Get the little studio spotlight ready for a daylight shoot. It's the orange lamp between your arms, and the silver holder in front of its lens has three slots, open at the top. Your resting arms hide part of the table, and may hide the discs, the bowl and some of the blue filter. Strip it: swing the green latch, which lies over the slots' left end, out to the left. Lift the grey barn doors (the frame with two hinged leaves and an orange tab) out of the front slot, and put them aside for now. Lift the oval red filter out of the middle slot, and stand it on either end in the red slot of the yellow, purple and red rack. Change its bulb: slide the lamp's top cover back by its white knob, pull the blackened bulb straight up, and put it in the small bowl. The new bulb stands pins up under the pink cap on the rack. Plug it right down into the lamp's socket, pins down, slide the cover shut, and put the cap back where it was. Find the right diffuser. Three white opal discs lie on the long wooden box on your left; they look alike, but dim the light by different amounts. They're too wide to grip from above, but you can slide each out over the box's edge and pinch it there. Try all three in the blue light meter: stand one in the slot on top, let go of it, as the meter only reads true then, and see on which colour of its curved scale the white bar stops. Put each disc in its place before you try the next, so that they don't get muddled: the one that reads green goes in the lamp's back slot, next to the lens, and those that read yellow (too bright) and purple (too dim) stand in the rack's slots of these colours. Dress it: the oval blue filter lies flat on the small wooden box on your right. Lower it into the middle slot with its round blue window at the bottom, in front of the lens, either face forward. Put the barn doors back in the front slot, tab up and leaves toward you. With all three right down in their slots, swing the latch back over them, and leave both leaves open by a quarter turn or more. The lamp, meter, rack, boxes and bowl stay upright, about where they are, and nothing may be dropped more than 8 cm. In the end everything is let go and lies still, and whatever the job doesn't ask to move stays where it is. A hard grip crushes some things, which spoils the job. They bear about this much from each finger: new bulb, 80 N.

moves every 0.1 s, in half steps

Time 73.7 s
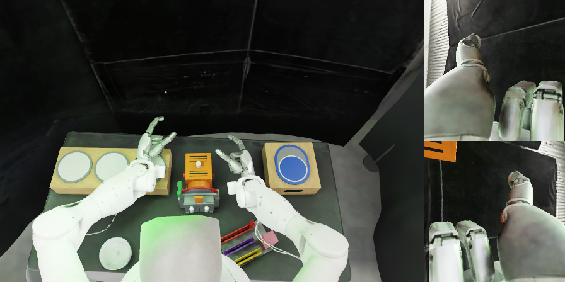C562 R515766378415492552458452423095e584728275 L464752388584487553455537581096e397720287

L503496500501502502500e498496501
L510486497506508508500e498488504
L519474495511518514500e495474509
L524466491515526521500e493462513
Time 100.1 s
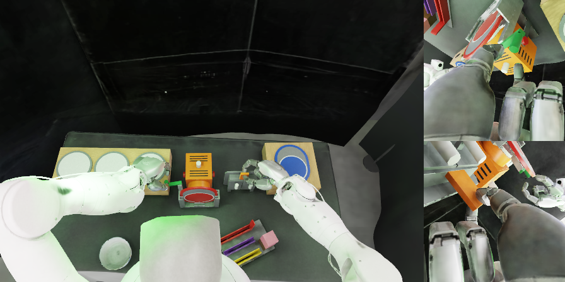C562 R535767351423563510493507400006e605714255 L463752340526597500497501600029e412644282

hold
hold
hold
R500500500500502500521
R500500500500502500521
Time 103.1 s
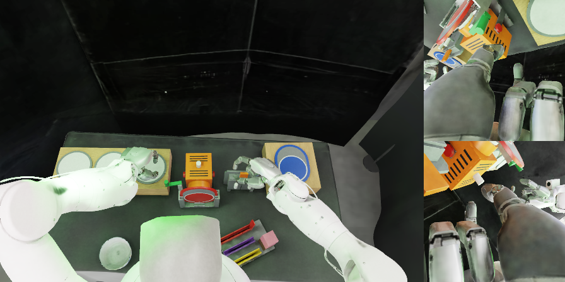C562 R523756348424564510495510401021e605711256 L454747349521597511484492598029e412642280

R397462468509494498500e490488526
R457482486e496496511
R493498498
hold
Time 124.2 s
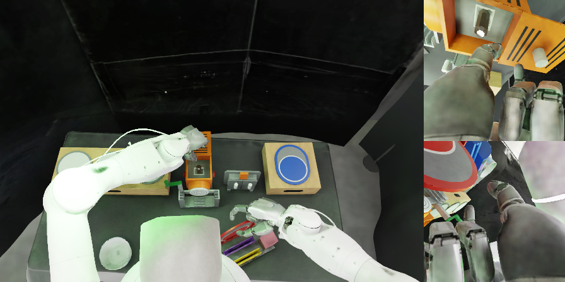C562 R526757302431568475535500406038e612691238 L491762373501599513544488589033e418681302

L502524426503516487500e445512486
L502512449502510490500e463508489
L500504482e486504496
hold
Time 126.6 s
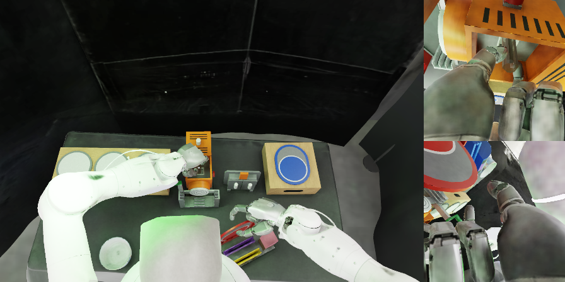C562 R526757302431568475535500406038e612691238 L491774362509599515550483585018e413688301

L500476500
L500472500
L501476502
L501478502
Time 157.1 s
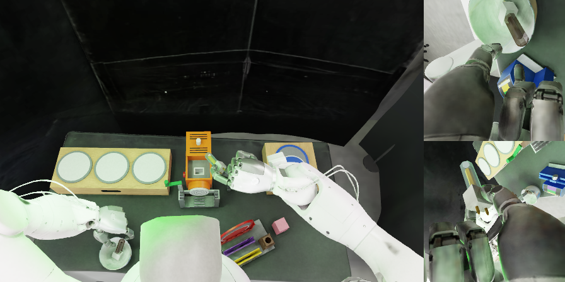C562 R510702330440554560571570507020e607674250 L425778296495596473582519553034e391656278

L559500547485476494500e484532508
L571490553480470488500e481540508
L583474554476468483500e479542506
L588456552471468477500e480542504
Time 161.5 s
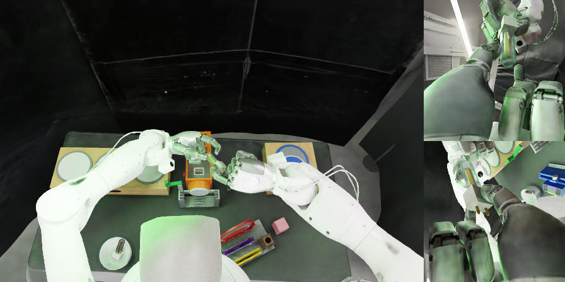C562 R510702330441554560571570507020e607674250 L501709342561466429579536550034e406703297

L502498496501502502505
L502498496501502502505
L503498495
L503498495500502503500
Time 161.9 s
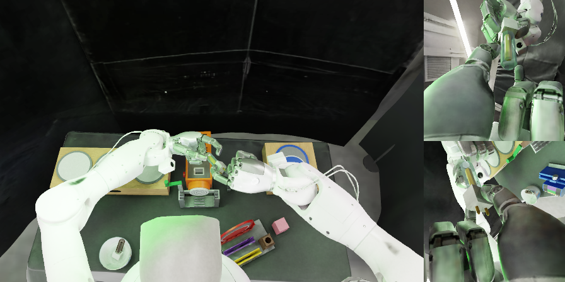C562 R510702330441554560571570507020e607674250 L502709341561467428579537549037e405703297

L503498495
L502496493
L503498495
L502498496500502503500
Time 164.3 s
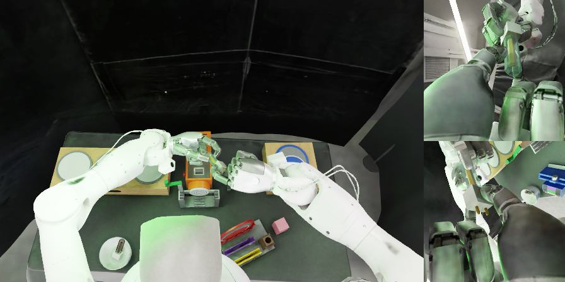C562 R510702330441554560571570507020e607674250 L502708340560467427579537548021e405702297

L501504502501500502512
hold
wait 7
L500502497
L499504496
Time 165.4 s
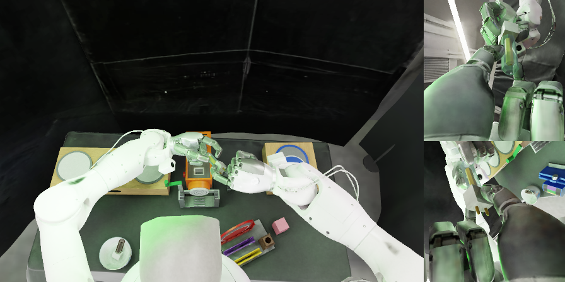C562 R510702330441554560571570507019e607674250 L502708340560468427579538548026e405702297

L496504495
L497504497500498500472
L500502500500498500472
L501502502500500500483
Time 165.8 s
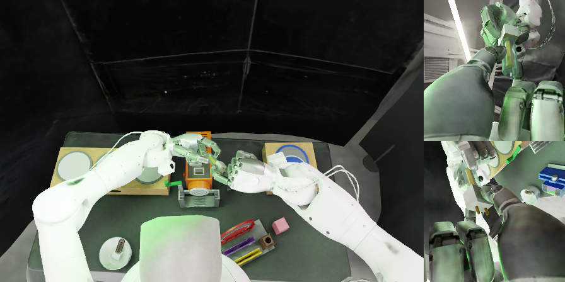C562 R510702330441554560571570507020e607674250 L502709339560467427579537548020e404702297

L501502502500500500483
L500502500500500500483
L498502501
L500502503
L501500502
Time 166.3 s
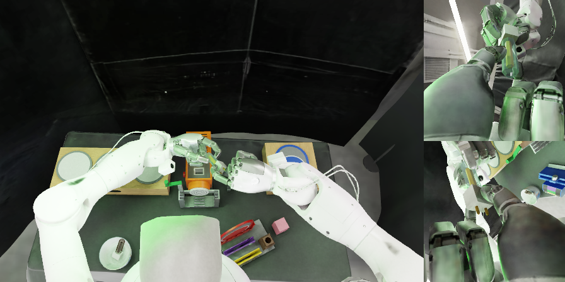C562 R510702330441554560571570507019e607674250 L502708339559467427580537548020e405702297

hold
hold
R500500500500500500531
R500500500500500500531
R500500500500500500523
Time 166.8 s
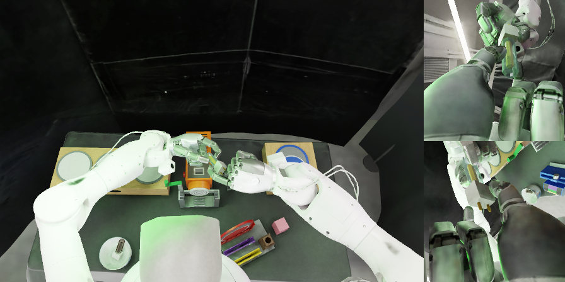C562 R510701330440553560570571508043e607674250 L502709339560468427579538548020e405702297

R503504503
R501504502
hold
hold
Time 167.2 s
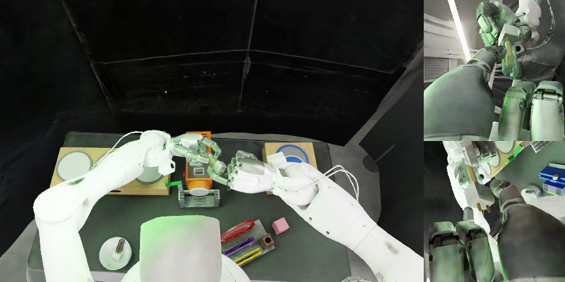C562 R510701330440554560571570507045e607674250 L502709339560468427579538548020e405702297

R508494494
R514486486
R517482483
R517484483e515536475
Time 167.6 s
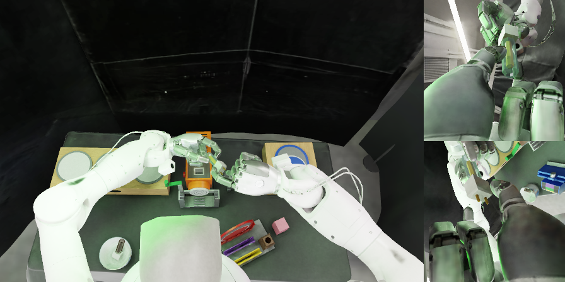C562 R513699327441554560571570508045e609676246 L502709339560467427579538548020e405702297

R510490490e511534486
R505498496
hold
hold
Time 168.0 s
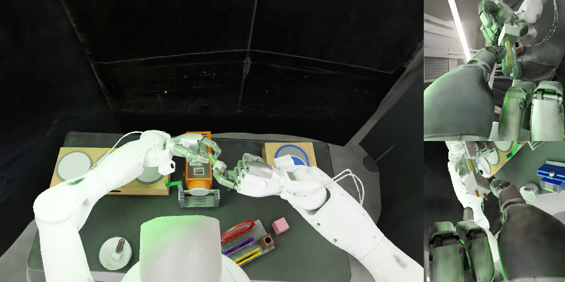C562 R514698326440554560571570507045e610680244 L502709339560467427579538548020e405702297

hold
R507494515497504497500e497488505
R518480542498510491500e489464512
R522474546500510490500e487458513
R510486522501504494500e492478506
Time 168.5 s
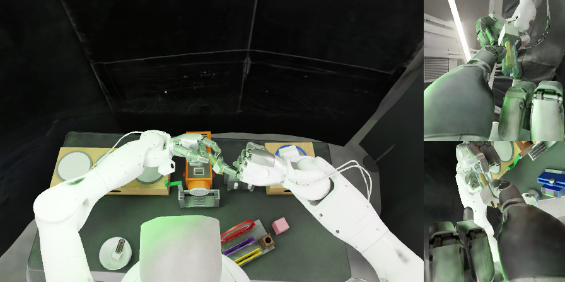C562 R517694333446557562574567503045e608675246 L502709339560467427579538548020e405702297

R501498504
hold
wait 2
R505506519499506496500e495488507
R522520565497520484500e477458526
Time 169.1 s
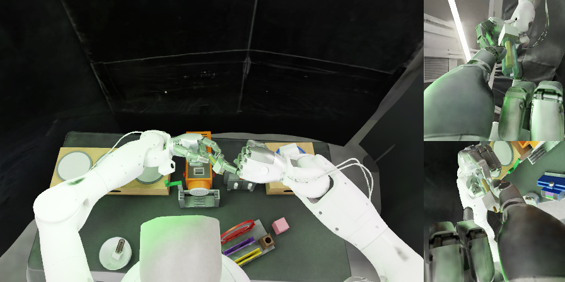C562 R519696337451559564577564499045e606671248 L502709339560467427579538548020e405702297

R544528611499534470500e456426544
R559520633504540463500e438412550
R561504620509536464500e436422545
R543494578510524474500e455448527
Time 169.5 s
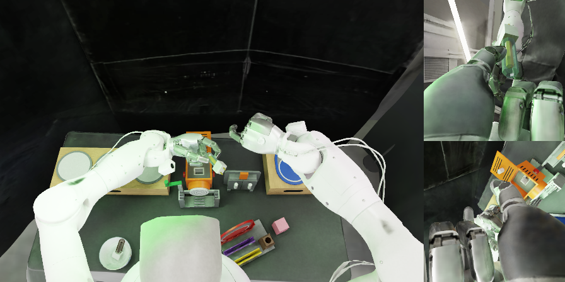C562 R530698362484564575587545479045e596657257 L502709339560467427579538548020e405702297

R517494530504510489500e480480511
R502498506
hold
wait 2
L500504497503500503490e497498500
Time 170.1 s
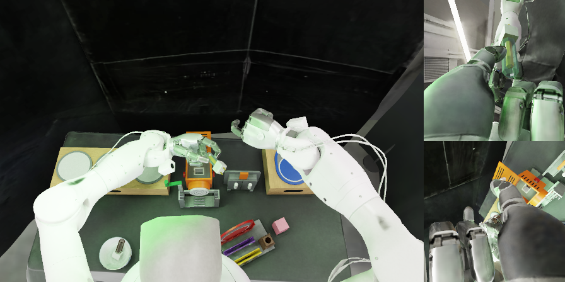C562 R531698364488564576588543477045e594655258 L502709339560467427579538548020e405702297

L502510493512500511490e494496499
L505520491525502521490e493492498
L505528491534502529490e493488498
L503534497542500536490e490486498
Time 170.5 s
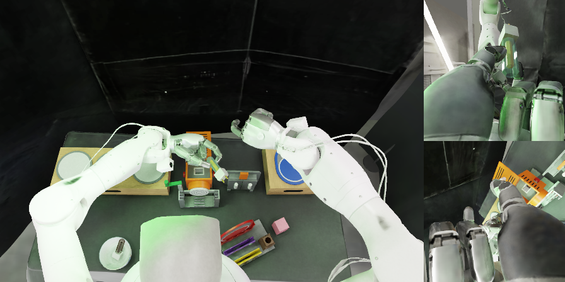C562 R531698364488564576588543477045e594655258 L503714337562494422573540555020e403700297

L496536511547496539490e489486496
L489536522550494539490e489486496
L484532534550492536490e489486496
L480522542548490533490e490486498
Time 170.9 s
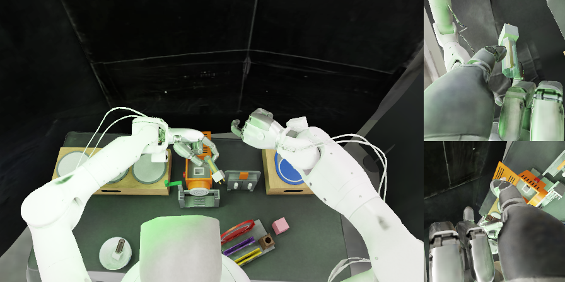C562 R531698364488564576588543477045e594655258 L501720343561540431559535573020e401698296

L478514543541490528490e492488496
L481508536532492520490e493490498
L488504523517494512490e496494498
L496500511507496505490e499498498
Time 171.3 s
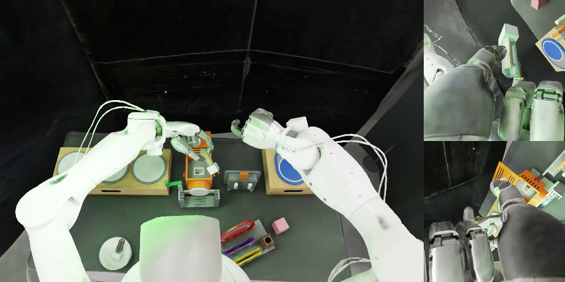C562 R531698364488564576588543477045e594655258 L497721349558559444551528581020e400696296

hold
hold
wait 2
L498506501501500502490e500502500
L497522500506500508490e500504500
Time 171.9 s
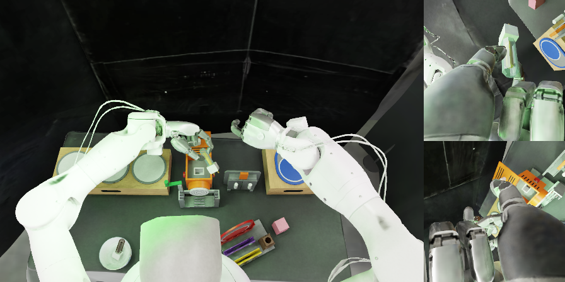C562 R531698364488564576588543477045e594655258 L497722349557562445550527582020e400696296

L497542500513502516490e502510499
L496558501519502523490e503514500
L493566503524500530490e503516500
L490570510528500531490e504518499
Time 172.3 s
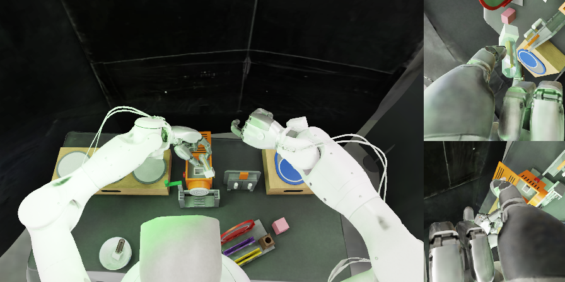C562 R531698364488564576588543477046e594655258 L496735350543579456546523586020e400699295

L489570514532500533490e504522499
L487564519536500532490e504524499
L486554524540502530490e503522497
L489542527540500527490e503522497
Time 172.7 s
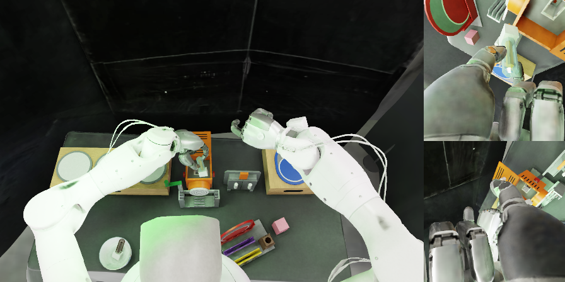C562 R531698364488564576588543477046e594655258 L493747355522596481542508590020e401703295

L491528528540500524490e503522497
L491518528538500521490e503520497
L495510525534500516490e503518497
L499502521529500513490e503516497
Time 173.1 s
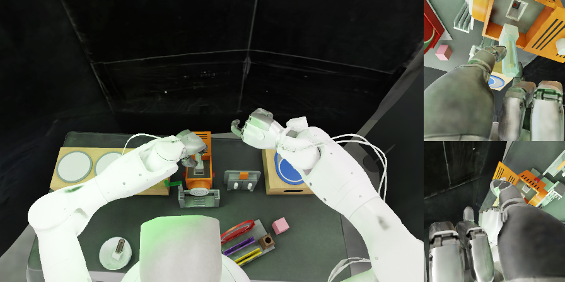C562 R531698364488564576588543477046e594655258 L491750361507599508542489590020e402707295

L500498516522500508490e503512497
L499498508514500504490e500506497
Le500502500
hold
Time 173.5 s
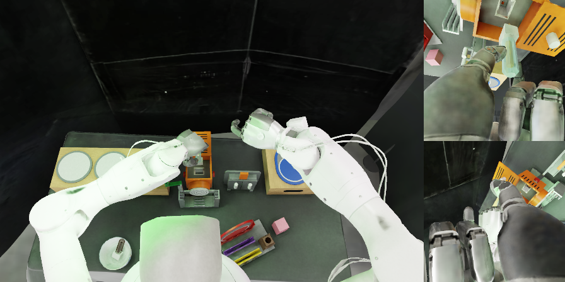C562 R531698364488564576588543477046e594655258 L491749362504598517543483589020e402709294

hold
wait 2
L502512499
L500524497498502501490
L500526497
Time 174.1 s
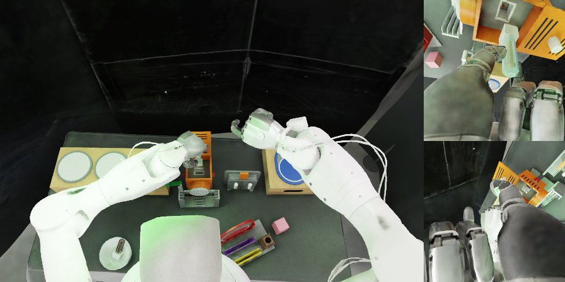C562 R531698364488564576588543477046e594655258 L491753362504599516543484589020e402710294

L500522497
L500520497
L500518497
L502516499
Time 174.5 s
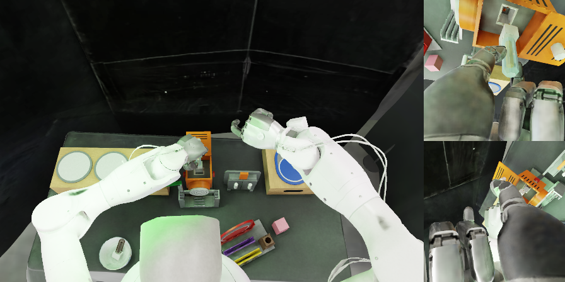C562 R531698364488564576588543477046e594655258 L491756361504599516543484589020e402711294

L500514500
L500514500
L502514499
L502512499
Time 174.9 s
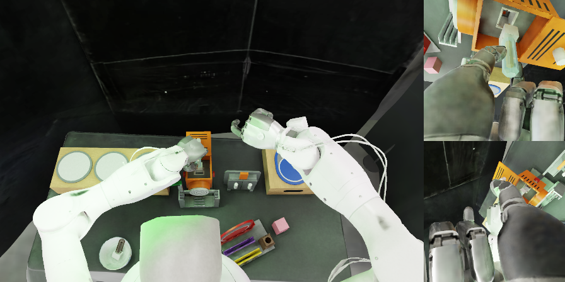C562 R531698364488564576588543477046e594655258 L491760362504599516543484589020e402712294

L502510499
L502508499
L500508500
L500508500
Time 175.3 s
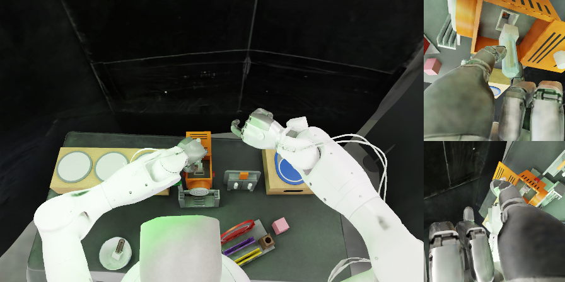C562 R531698364488564576588543477046e594655258 L491761362504599516543484589020e403713293

L502508499
L502506499
L502506499
L500508500
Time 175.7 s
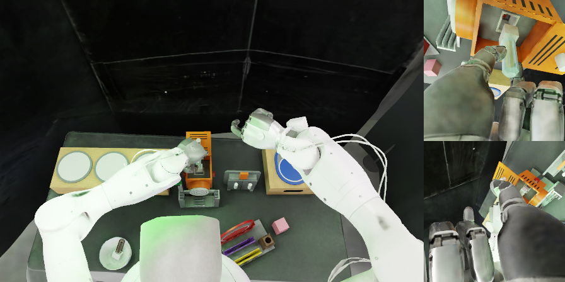C562 R531698364488564576588543477046e594655258 L491763361504599516543484589020e403713293

L500508500
L502506499
L502506499
L502508499
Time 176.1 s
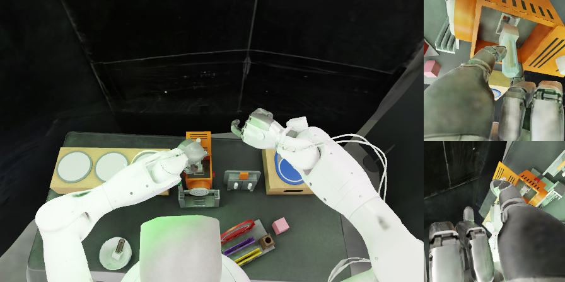C562 R531698364488564576588543477046e594655258 L491764361504599516543484589020e403714293

L502508499
L500504500
L500500500
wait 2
L503508500500502503490
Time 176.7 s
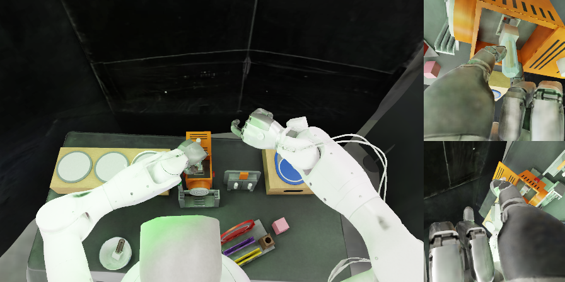C562 R531698364488564576588543477046e594655258 L491765361504599516544484589020e403714293

L503518500499502506490
L502518499
L500516500
L500516500
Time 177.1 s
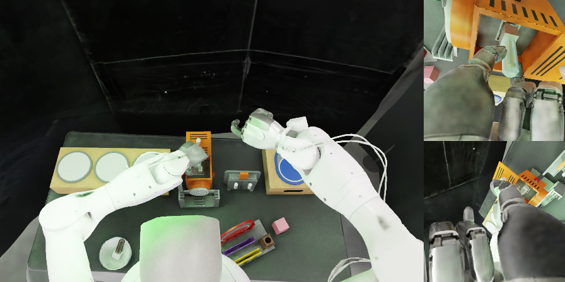C562 R531698364488564576588543477046e594655258 L491769362502599516544485588020e404715294

L502516499
L502516499
L500516500
L500514500
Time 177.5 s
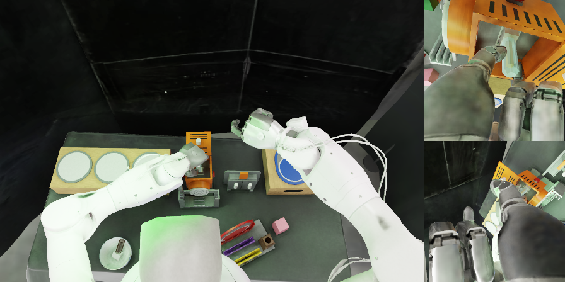C562 R531698364488564576588543477046e594655258 L491772362502599516545485588020e405716293

L500512500
L500512500
L499510498
L500510497
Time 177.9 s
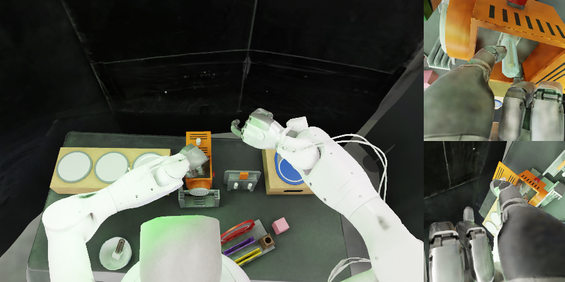C562 R531698364488564576588543477046e594655258 L491774361502599516545485588020e405717293

L500510500
L500508500
L500508500
L500506500
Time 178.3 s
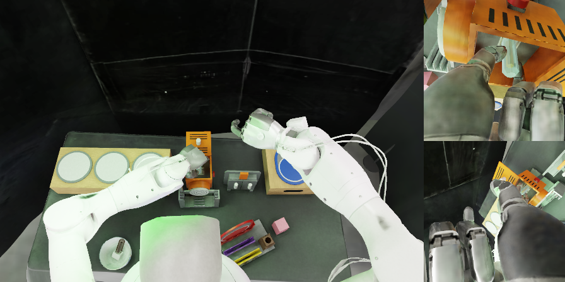C562 R531698364488564576588543477046e594655258 L491776361502599516545485588020e406717293

L500506500
L500506500
L500508500
L500508500
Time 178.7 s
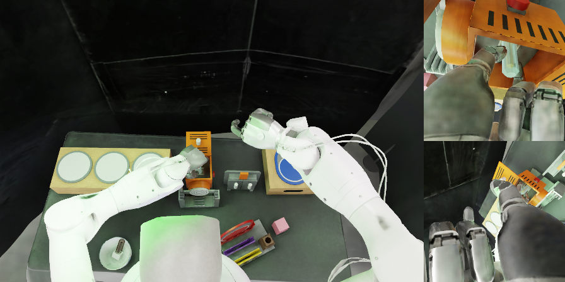C562 R531698364488564576588543477046e594655258 L491777362502599516545485588020e406718293

L500508497
L500506497
L500506500
L500508500
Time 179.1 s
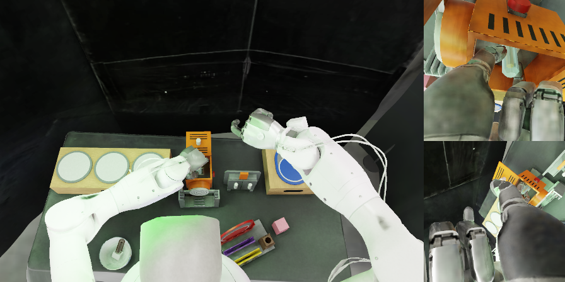C562 R531698364488564576588543477046e594655258 L491778362502599516544485588020e406718293

L500506500
hold
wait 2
L500502497498500501516
L500502497500500500516
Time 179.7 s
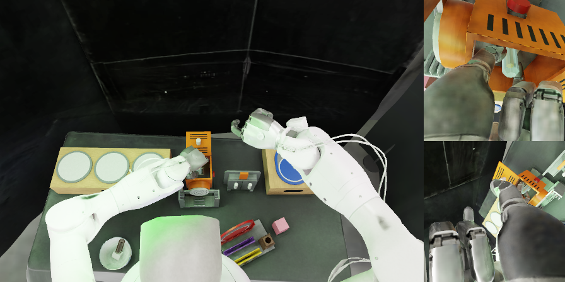C562 R531698364488564576588543477046e594655258 L491778362502599516544485588024e406718293

L500502500500500500513
hold
hold
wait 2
L500488497498500501505
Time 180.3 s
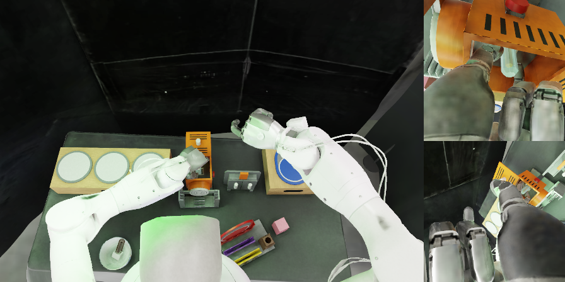C562 R531698364488564576588543477046e594655258 L491778362501599516544485588030e406718293

L500476497498500501505
L501470502
L498470504
L498468504
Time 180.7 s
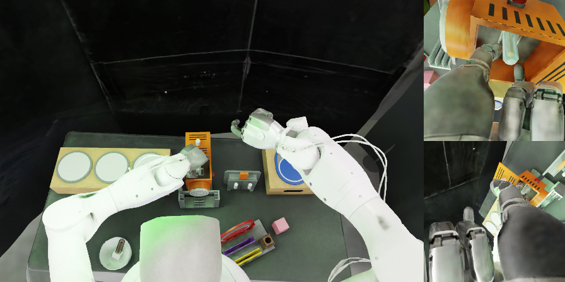C562 R531698364488564576588543477046e594655258 L491773361501599515545486588033e405716293

L498468504
L499468506
L499472506
L498484504
